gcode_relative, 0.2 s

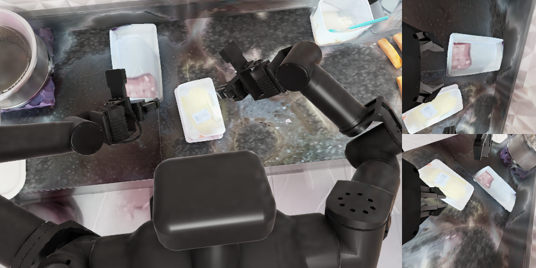R 418 -92 83, 19 47 -86, 66 -71 -24, 17. L 403 162 85, 49 -22 -84, -6 -97 22, 81. Camera 100 11 1014, 19 -2 -98, -10 -99 0

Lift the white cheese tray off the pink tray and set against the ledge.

T1 G91 G1 X-4.9 Y0.8 Z0.9 A4.2 B2.0 C-7.0 S22.2
T2 G91 G1 X-6.5 Y-18.8 Z-0.5 A-4.6 B-1.4 C2.9 S69.6
